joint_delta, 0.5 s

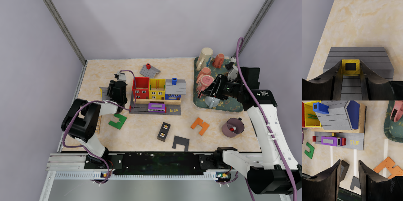R joints 0 62 67 -49 -23 22, 284 -227 248, 66 40 -63, 0 -84 -54, 28. L joints -18 100 42 33 -46 17, 422 306 92, 82 49 -29, 27 -79 -55, 24. Camera -110 21 863, 50 3 -87, 0 -100 -3

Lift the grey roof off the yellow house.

R500500500500500500499 L506497496489529497476
